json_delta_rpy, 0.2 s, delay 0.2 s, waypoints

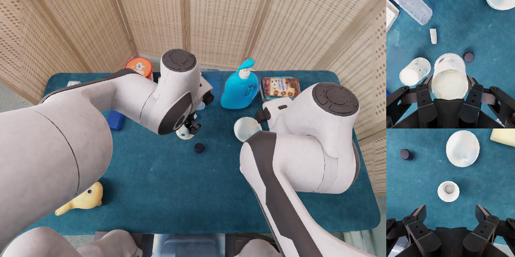R 330 -220 241, 1 0 -100, 33 -94 0, 85. L 427 38 188, -1 1 -100, -70 -71 0, 56. Camera 153 -11 849, 37 2 -93, 6 -100 0

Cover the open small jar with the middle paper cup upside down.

{"right": {"position": {"x": 0.0, "y": 0.5, "z": -0.5}, "rotation": {"roll": 0.2, "pitch": 0.0, "yaw": 0.5}}, "left": {"position": {"x": -26.3, "y": -21.6, "z": 0.0}, "rotation": {"roll": -0.5, "pitch": -0.3, "yaw": -0.2}}}
